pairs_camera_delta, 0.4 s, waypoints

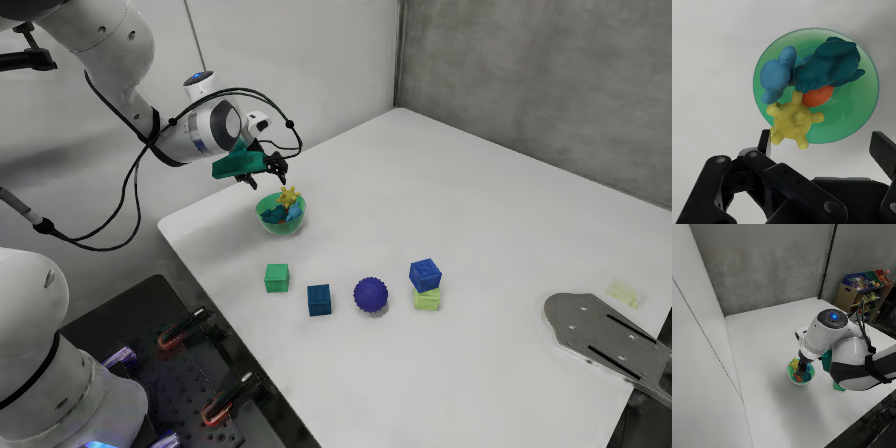R -187 -110 960, 29 57 77, -96 13 26, 88. Camera 730, -4 -73 -68

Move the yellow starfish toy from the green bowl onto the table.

position x=+8 y=-9 z=+3 rotation rx=+0.4 ry=+0.6 rz=-1.4
